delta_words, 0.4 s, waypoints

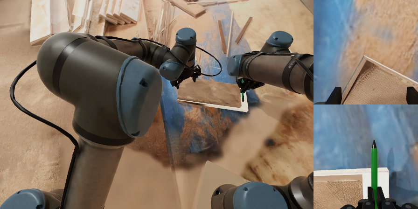R 464 723 521, 4 100 1, 99 -3 -16, 7. L 179 736 557, 18 98 6, 91 -19 36, 88. Camera 743, 4 86 51, 100 -4 0

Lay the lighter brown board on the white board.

R right 3 down 4 near 1 tipaway 0 close 7 L down 5 near 1 tipright 1
